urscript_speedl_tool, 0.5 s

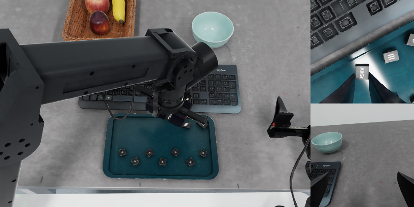R 307 496 275, -1 24 97, 100 7 -1, 88. L 31 576 279, 3 100 6, 86 0 -50, 15. Camera 623, 0 87 48, 100 0 0

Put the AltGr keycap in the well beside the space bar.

speedl(in_tool([0.000, 0.000, 0.000, 0.00, 0.00, 0.00]), a=5) # right
rq_move(0) # right
speedl(in_tool([0.019, -0.025, -0.013, 0.02, 0.10, -0.71]), a=5) # left
rq_move(232) # left
